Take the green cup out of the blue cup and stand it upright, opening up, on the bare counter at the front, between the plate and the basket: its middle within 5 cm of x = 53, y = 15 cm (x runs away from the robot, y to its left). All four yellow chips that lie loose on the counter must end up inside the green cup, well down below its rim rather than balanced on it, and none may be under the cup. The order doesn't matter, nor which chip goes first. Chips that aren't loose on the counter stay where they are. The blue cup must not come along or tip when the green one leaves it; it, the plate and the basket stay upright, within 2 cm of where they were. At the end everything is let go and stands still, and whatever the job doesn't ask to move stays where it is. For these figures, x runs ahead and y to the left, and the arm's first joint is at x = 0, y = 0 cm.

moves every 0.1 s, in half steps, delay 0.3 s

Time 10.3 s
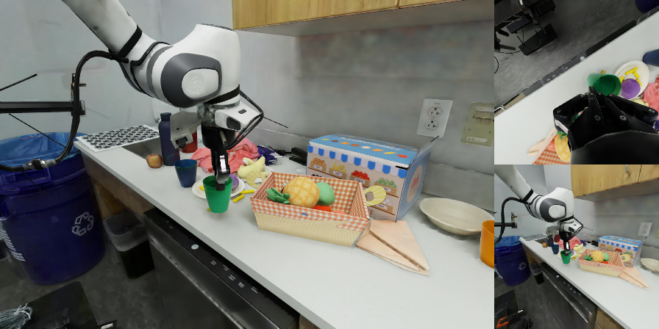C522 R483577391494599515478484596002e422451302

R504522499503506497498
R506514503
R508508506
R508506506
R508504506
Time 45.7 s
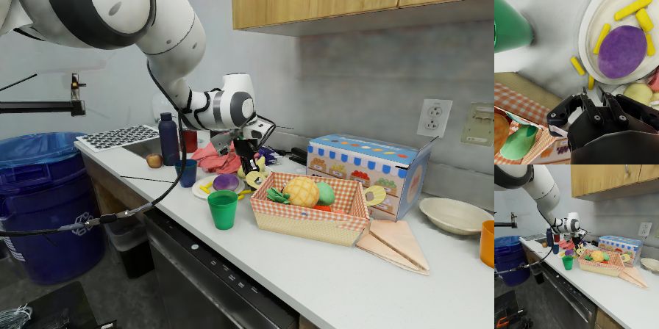C522 R503599438511599502473501596032e447484339

R511510506503504494500
R511504506503504494500
R511502506503504494500
R508502503501504496500
R504502501
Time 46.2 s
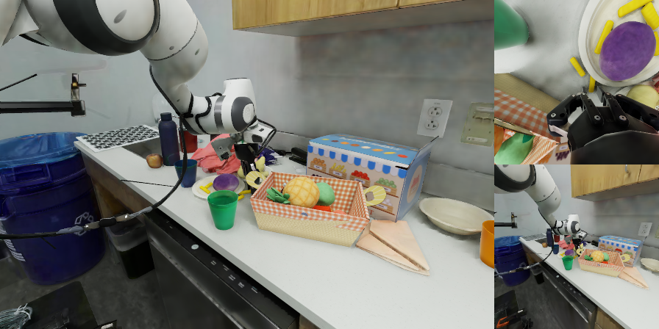C522 R504602438511599503473500596032e448485340

hold
hold
hold
hold
hold
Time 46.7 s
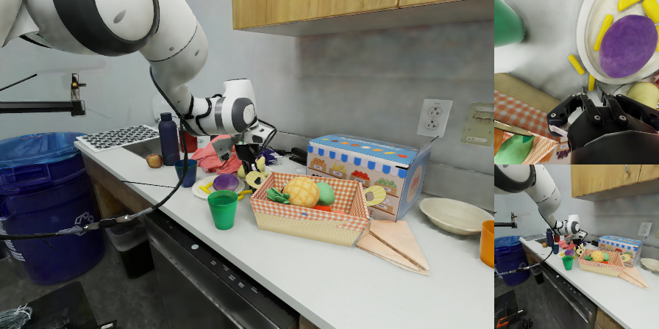C522 R505602438513599504475500597032e448485341

hold
hold
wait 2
R500500500500500500468
R500502500500500500468
R501502501500500500470
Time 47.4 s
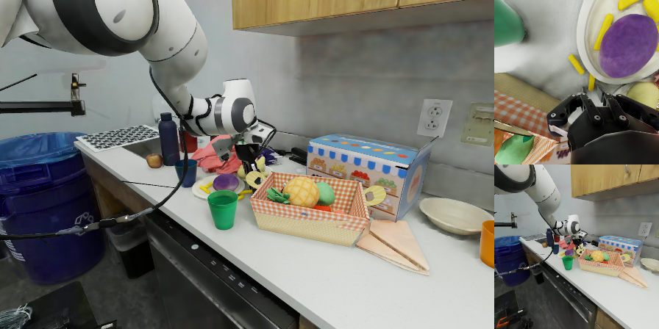C522 R505602438513599503475500597032e447485341

R501502501500500500480
R501502501500500500489
R501502501500500500489
R511500494500500500489
R521498490
